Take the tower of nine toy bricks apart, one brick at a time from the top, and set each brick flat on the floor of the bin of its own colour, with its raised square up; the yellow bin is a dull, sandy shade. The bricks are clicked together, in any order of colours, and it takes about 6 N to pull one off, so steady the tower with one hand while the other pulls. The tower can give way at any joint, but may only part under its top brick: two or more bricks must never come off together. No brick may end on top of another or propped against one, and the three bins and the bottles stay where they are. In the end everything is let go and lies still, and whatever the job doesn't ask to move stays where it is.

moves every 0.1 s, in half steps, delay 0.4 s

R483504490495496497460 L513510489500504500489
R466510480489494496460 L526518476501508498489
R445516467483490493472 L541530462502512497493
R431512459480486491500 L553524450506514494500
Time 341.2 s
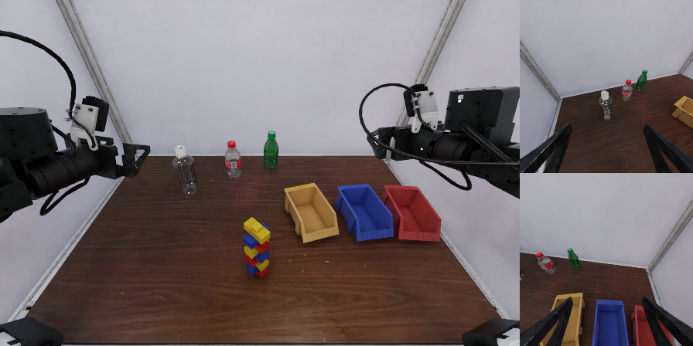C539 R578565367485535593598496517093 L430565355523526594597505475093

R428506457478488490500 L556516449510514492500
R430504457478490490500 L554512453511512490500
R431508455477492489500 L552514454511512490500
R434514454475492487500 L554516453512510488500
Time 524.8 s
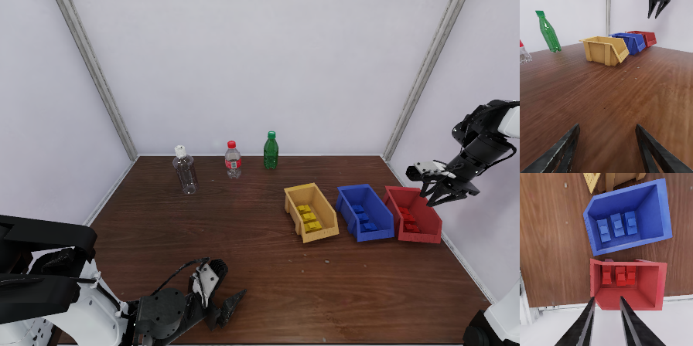C539 R614608352472596501507501600033 L488634311570530565568500427071

hold
hold
hold
hold
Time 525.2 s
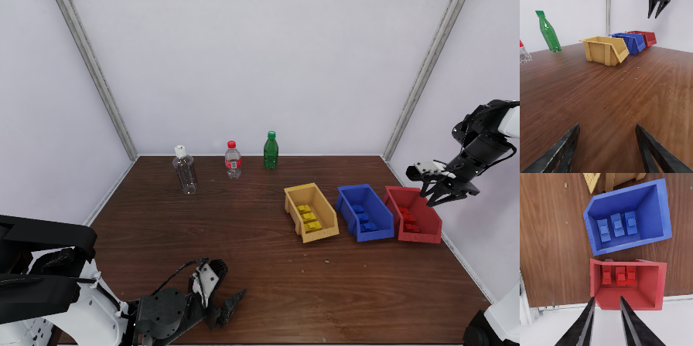C539 R614608352472596501507501600033 L488634311570530565568500427071

hold
hold
hold
hold
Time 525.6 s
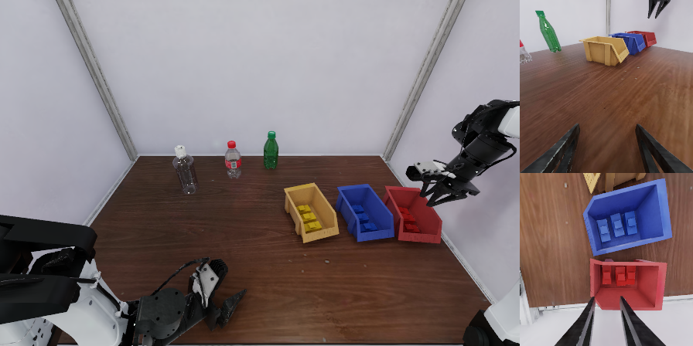C539 R614608352472596501507501600033 L488634311570530565568500427071

done
